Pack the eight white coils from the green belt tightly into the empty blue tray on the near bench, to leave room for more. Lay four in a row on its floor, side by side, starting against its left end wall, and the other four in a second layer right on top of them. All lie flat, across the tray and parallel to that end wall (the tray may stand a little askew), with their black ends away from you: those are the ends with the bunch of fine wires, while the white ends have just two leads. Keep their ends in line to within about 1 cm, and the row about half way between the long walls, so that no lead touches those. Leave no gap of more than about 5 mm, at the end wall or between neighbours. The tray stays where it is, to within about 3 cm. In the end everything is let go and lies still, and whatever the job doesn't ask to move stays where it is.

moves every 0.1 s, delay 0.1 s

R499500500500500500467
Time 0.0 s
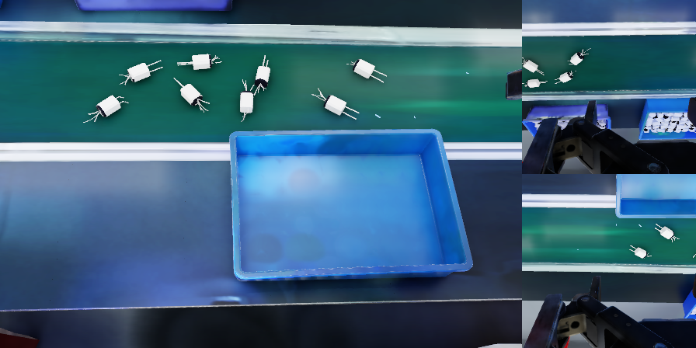C563 R594619345497588548400501492088e591578194 L397620334497588547400500494088e423578186

R499500501500500500467
R494500504499500500468
R489501507498500500484
R479503514497500500500
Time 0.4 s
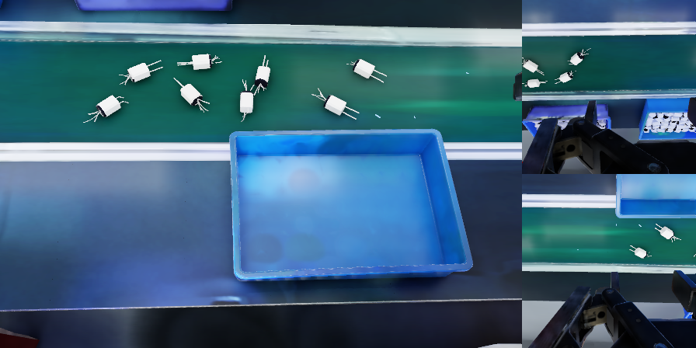C563 R594620345497588548400501492056e591577195 L397620334497588547400500494088e423578186

R469505521495501500500
R457510531494502501500
R449515538492502501500
R443524544491502501500
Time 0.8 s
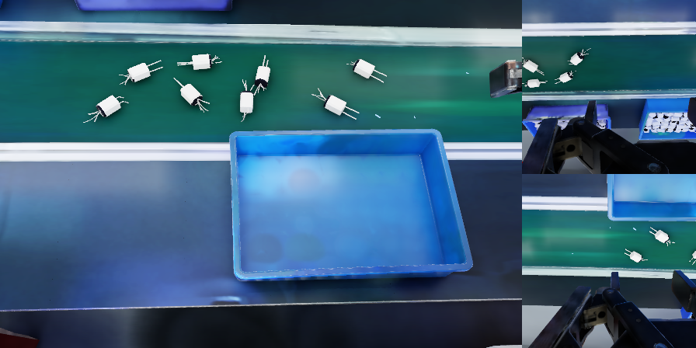C563 R586622348498589545400502492056e591573200 L397620334497588547400500494088e423578186

R439532548490502501500
R437540550489502501500
R436545550489502502500
R435549550489502502500
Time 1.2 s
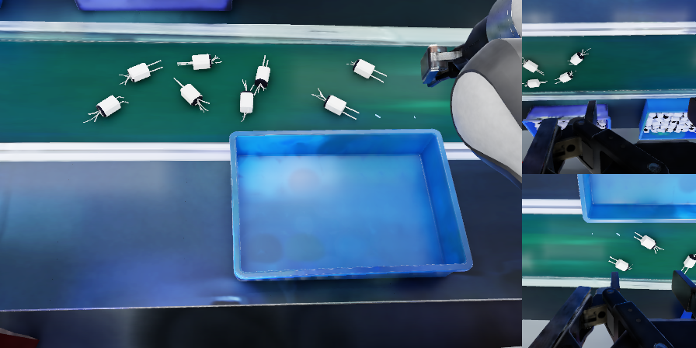C563 R569632358500593537400503493056e589561217 L397620334497588547400500494088e423578186

R435550550489503502500
R435551549489503502500
R435551550490503502500
R436551551490503502500
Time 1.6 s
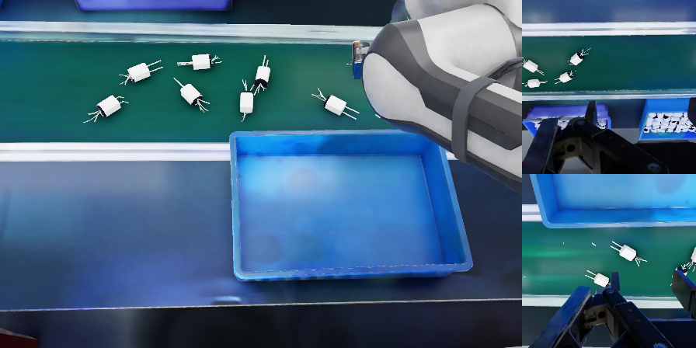C563 R551648369500596526400502495056e583552242 L397620334497588547400500494088e423578186

R438551552491502501500
R439551552491502501500
R439552553491502501500
R438552552491503501500
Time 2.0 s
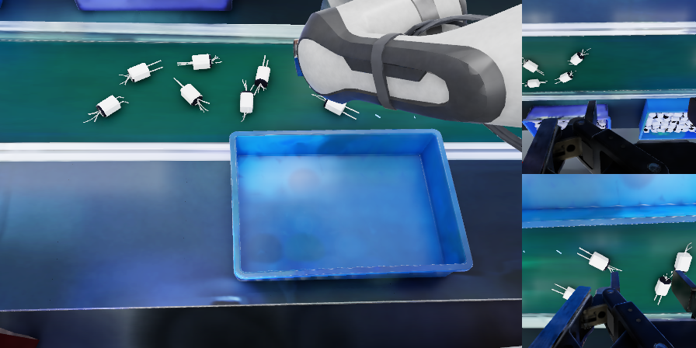C563 R533663380500599516400501496056e578553269 L397620334497588547400500494088e423578186

R438553551491503500500
R440553547490503500500
R443552544491502499500
R453552539492502499500
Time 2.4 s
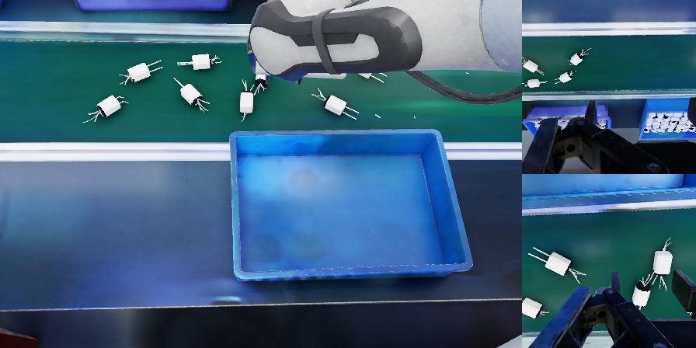C563 R515679391499600507400499497056e573562295 L397620334497588547400500494088e423578186

R461551535494502499500
R473548527496502498500
R482544521497502498500
R490536515498502498500
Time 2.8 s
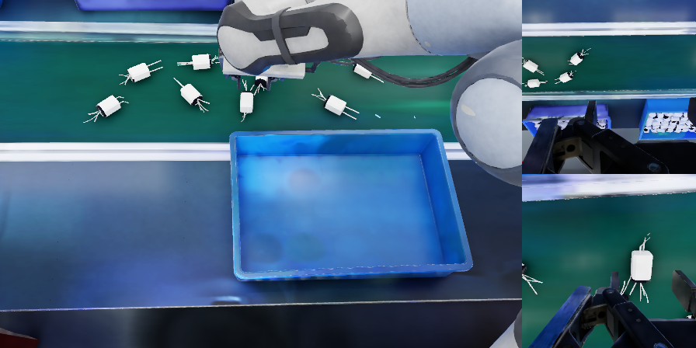C563 R503696398498600501400498498056e567576311 L397620334497588547400500494088e423578186

R494529511
R497519509
R498513507
R497506507502501498500
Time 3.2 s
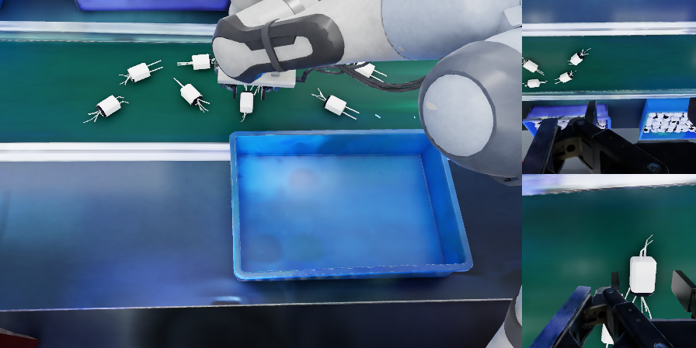C563 R502706400499600497400499499056e564583316 L397620334497588547400500494088e423578186

R497503507503501498500
R497500507503501499500
R497500506
R498500506
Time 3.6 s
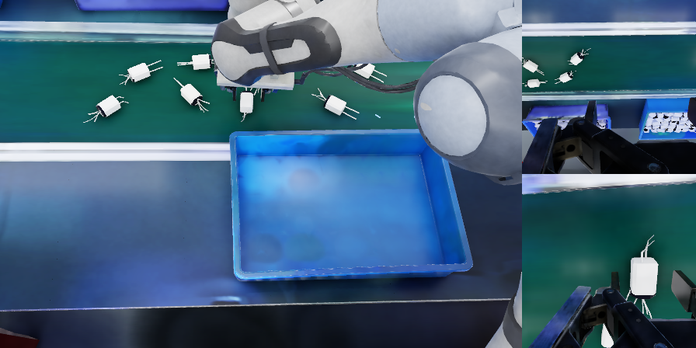C563 R502707400499600498400499499056e563584317 L397620334497588547400500494088e423578186

R498500506
R498500505
R498500503
R498501502
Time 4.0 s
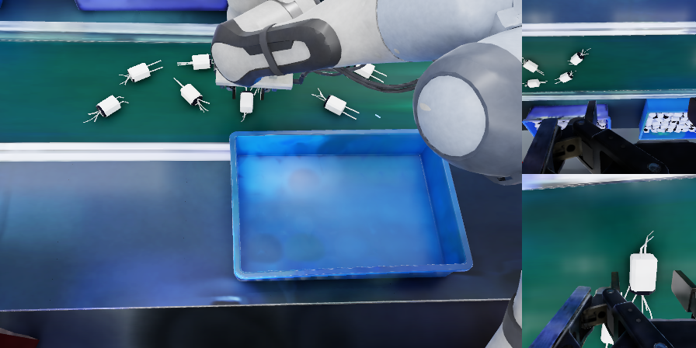C563 R501707401500600500400500500056e563584317 L397620334497588547400500494088e423578186

hold
hold
hold
hold
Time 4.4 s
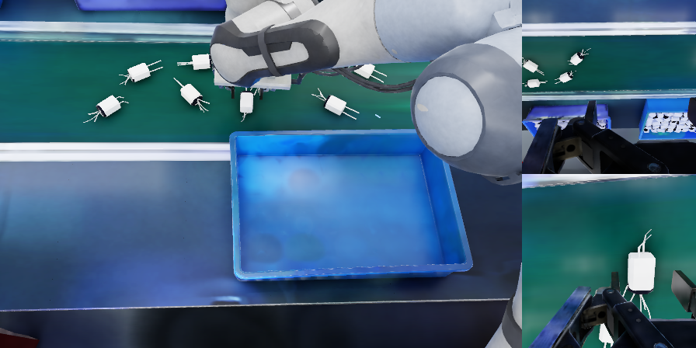C563 R501707401500600500400500500056e563584317 L397620334497588547400500494088e423578186

hold
hold
R499506501 L500500501500499500467
R498513502 L501500502500499500467
R497519503 L504500507499495500467
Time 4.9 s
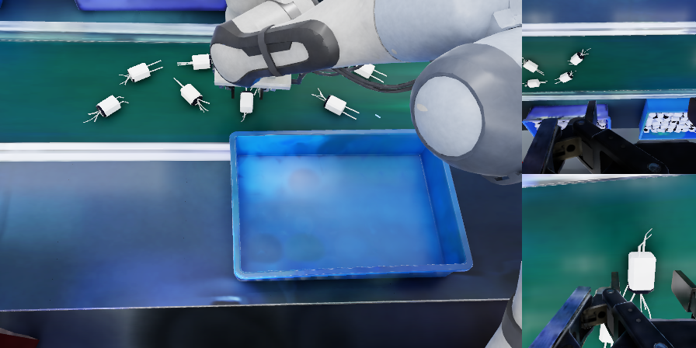C563 R501707401500600500400500500056e563585317 L397620334497588547400500494080e423578186

R496524504 L506501512498491500483
R496519504 L512504523496484499500
R497511503 L515506533495478499500
R498504503 L519513545492470498500
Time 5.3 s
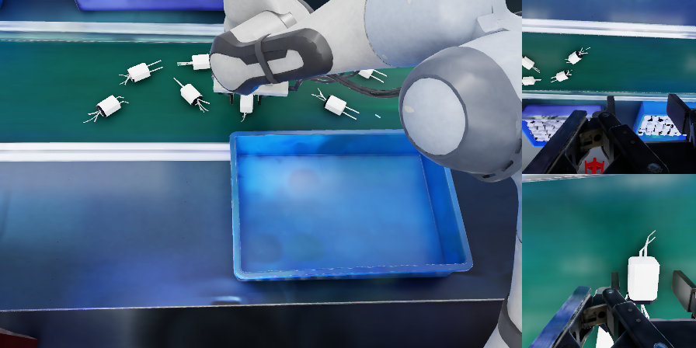C563 R500713402500600500400500500056e562588319 L399621336493589546401500485055e425575189

R499499502 L522519554491465497500
R500497501 L526529562490461495500
R500498500 L528537567490459494500
L529545569490459492500
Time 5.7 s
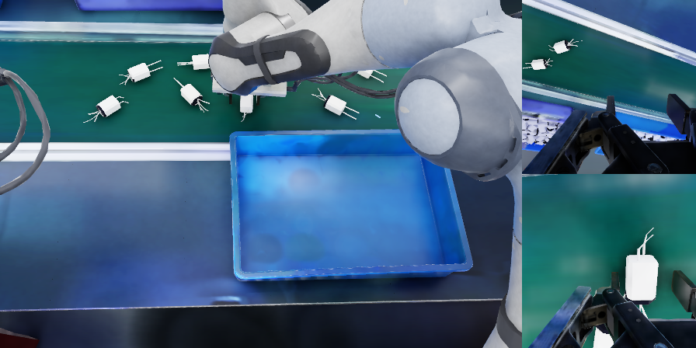C563 R500714403499600500400499500056e561589320 L406628348479592535412498452055e432563207

L530550570491458490500
R501499499500500499460 L529552570492458490500
R502499499500500499460 L528552569493458490500
R502499499500500499460 L528551568494458490500
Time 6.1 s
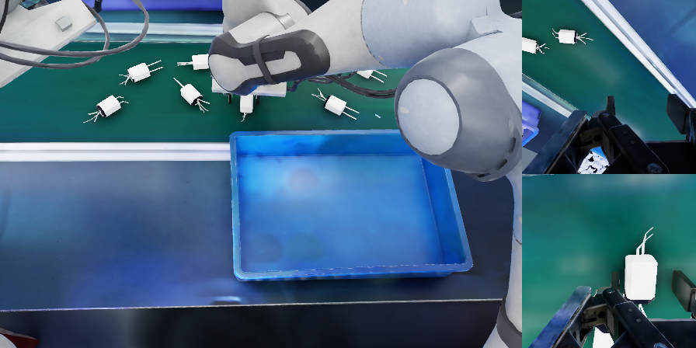C563 R499714403500600500400500500047e561589320 L416644366476595518440500420055e433553238

R501499499499500500461 L529551568495458489500
R501491499499500500474 L530551569496458488500
R501484499499500500474 L530553569496458488500
R501464498499500500474 L530554569497458488500
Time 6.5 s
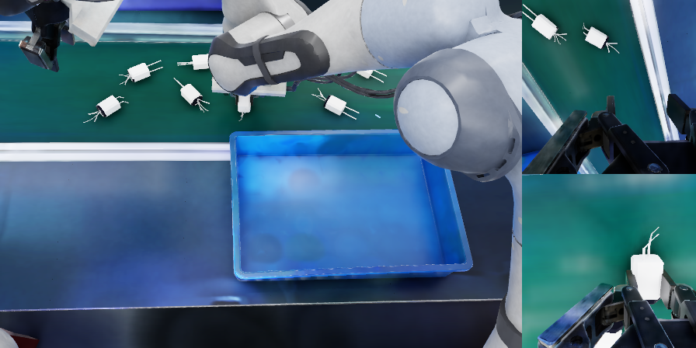C563 R500714403500600501400500500027e561588319 L424660383481598506479502402055e419554268

R501446496 L532556568497458489500
R504431489 L532557565499459490500
R507424481 L530556562499461492500
R519432460498499502490 L525555554500467494500
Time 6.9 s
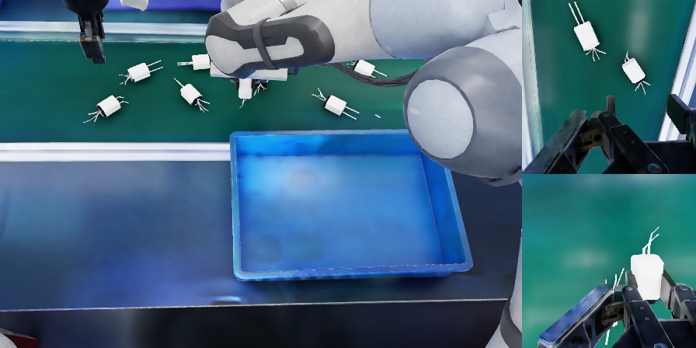C563 R500701405502600502400502500027e562583316 L433677401494600499521500402055e408566294

R531443441497498502490 L520553548502472496500
R545466422497496502490 L514550538502479498500
R554481410497496501490 L508547530502485499500
R558492405498495502490 L503540521502491501500
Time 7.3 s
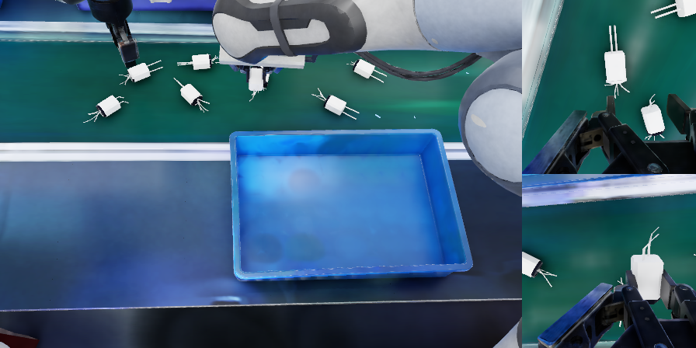C563 R507685394502600501400502500027e568570304 L439694412501600498547498412055e408580308

R559497403499496502490 L500534516502494502500
R559497404500496503490 L499524512502497502500
R559496406501496503490 L499516510502498502500
R558495409502496502490 L498507509502498502500
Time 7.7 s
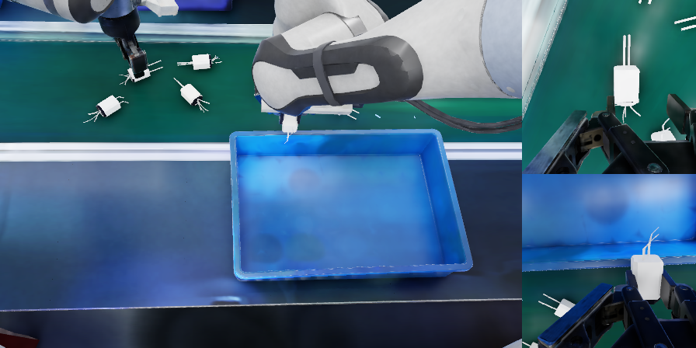C563 R523685370502600498400502497027e574557285 L440706415502600498552497414055e408586314

R558494411502496502490 L497502508502498503500
R552505422503497502490 L497499508502499503500
R546516433503497502490 L497499507502499503500
R533530455504498502490 L498499507502499503500
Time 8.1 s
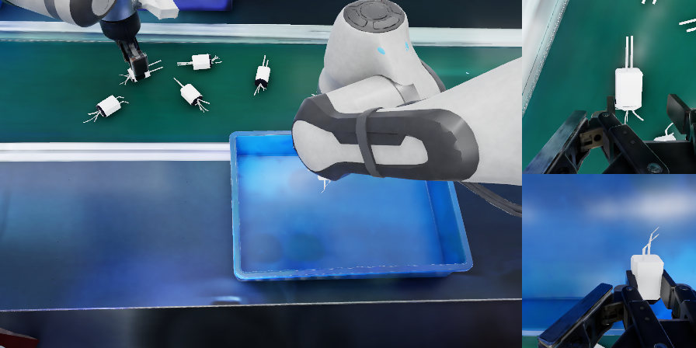C563 R539687347502600497400502495027e578551264 L440707415503600498552497415055e408587314

R521540471503498502490 L498499507502499503500
R510545486502499502490 L498499506
R503549494 L499500504
R500544499
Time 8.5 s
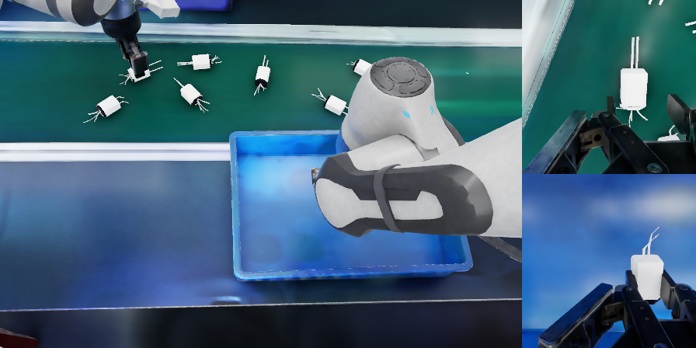C563 R546696338502600500400502494027e579551261 L440707417500600500553500415055e409587314

R499539501
R499527501
R499515502
R499506504
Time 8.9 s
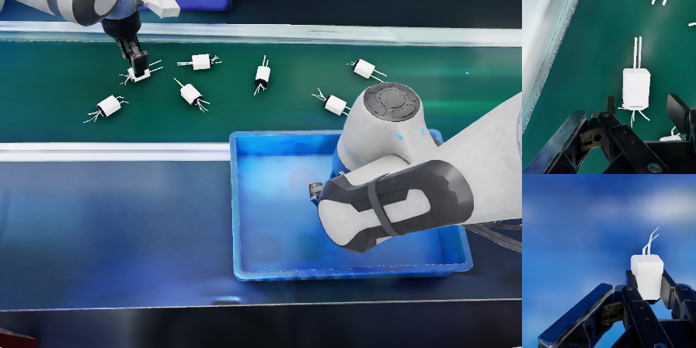C563 R546707337501600499400501493027e578553272 L440707417500600500553500415055e409588315

R499501504
R499500504
R500500502
hold
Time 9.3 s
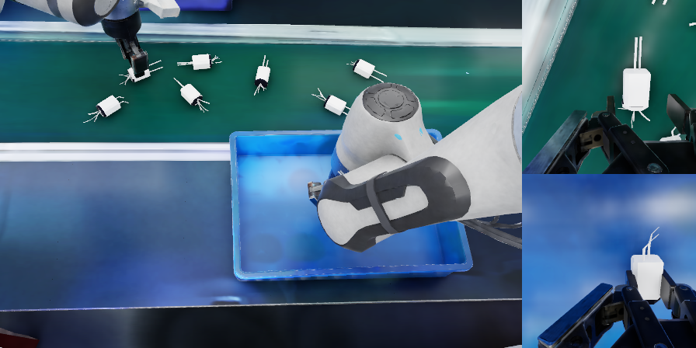C563 R546707338501600500400501493027e578553274 L440707417500600500553500415055e409588315

hold
hold
hold
hold
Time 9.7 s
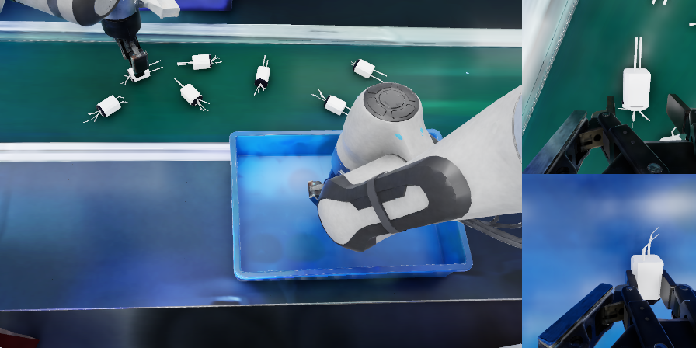C563 R546708338500600500400500493027e578553274 L440707417500600500553500415055e409588315

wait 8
R500506502 L502506501
R500513505 L503513502
R500513504 L504519504
R500511503 L505524505
R501506504 L504519506
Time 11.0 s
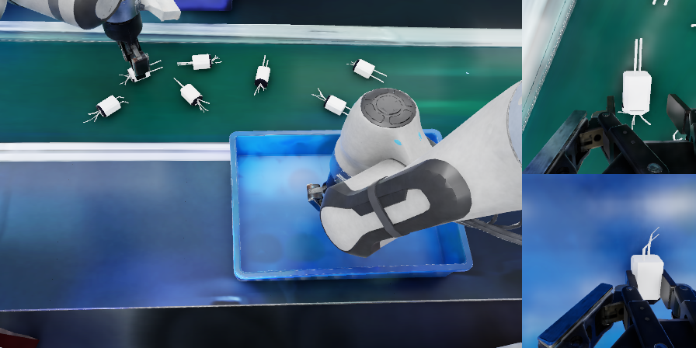C563 R546710338501600501400501493027e578554276 L440710417500600500552500415055e409589315

R501502505 L503512506
R501499506 L501506505
R501499506 L499501504
R500500503 L499500503
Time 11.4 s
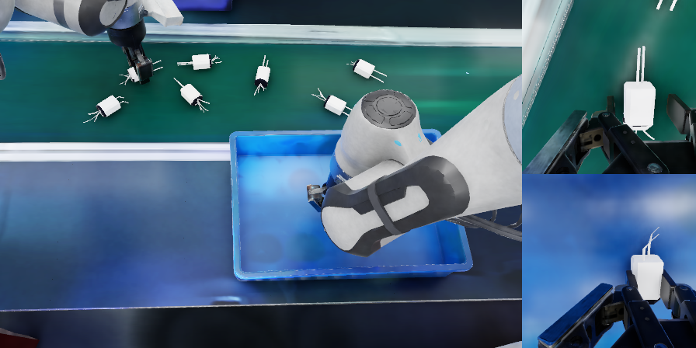C563 R546711339500600501400500493027e578554278 L441714418501600500552499415055e409592317

L498500502
hold
R500501498
R500500498499500500516 L500500500499500500460
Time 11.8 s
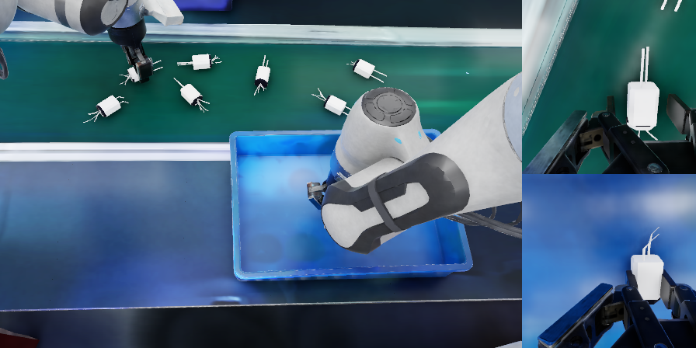C563 R546711339500600501400500493027e578554279 L441714418500600500552500415055e410592317

R500500499499499500516 L500500499499500500460
R500499499499500500516 L499500499499500500460
R500499499500499500510 L499501499499500500461
R500491499 L500493498499500500474
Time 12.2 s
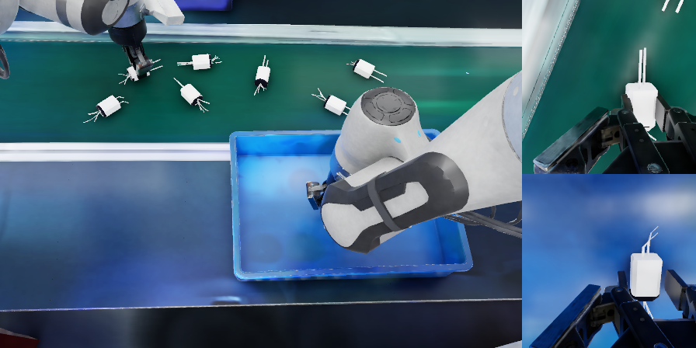C563 R546711339500600500400500493043e578554279 L441713419500600501553501415027e410592317

R500484499 L500485498499500500474
R500464499 L500466499499500500474
R500445499 L501447498
R512429500 L505431493500503499490
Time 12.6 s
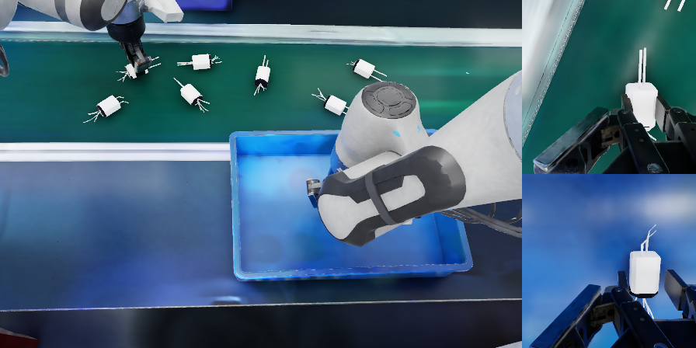C563 R546709340500600498400500494043e578554276 L440710420499600500553501415027e411591317

R524419501503499500500 L510423487499506498490
R546428503503499500500 L520431473499515498490
R563441505503499501500 L528442459498522498490
R573464506503499501500 L541466440498533498490
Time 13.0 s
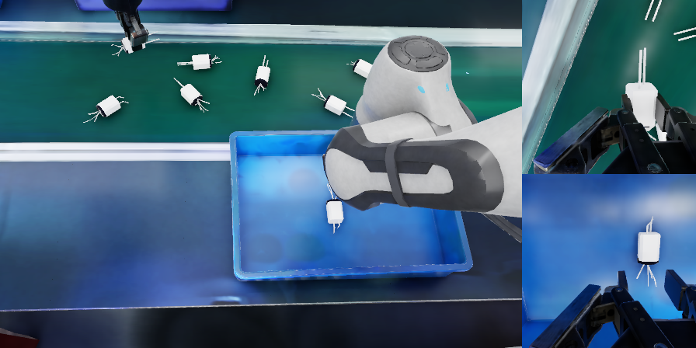C563 R552689343501600498400501494043e581551258 L443690420498600501547502412027e413582311

R577483506 L550484425497541498490
R575496505 L556495414497547498490
R571500505 L558499410498550498490
R551500503 L557499409499552498490
